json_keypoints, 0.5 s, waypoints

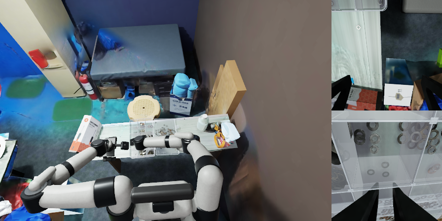R 404 73 40, 15 -17 -97, 99 5 15, 18. L 312 284 159, 2 0 -100, -100 0 -2, 89. Camera -87 -8 1194, 54 -3 -84, -8 -100 -1
{"right": {"points": [386.1, 93.0, 156.5, 385.7, 71.6, 37.0, 423.1, 73.7, 42.5]}, "left": {"points": [309.5, 283.5, 279.2, 257.5, 283.9, 158.1, 366.6, 284.0, 160.4]}}

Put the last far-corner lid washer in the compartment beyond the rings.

{"right": {"points": [379.4, 86.3, 225.7, 377.8, 64.0, 106.3, 415.0, 65.6, 111.4]}, "left": {"points": [309.1, 284.0, 279.4, 257.5, 284.1, 158.0, 366.8, 283.7, 160.8]}}
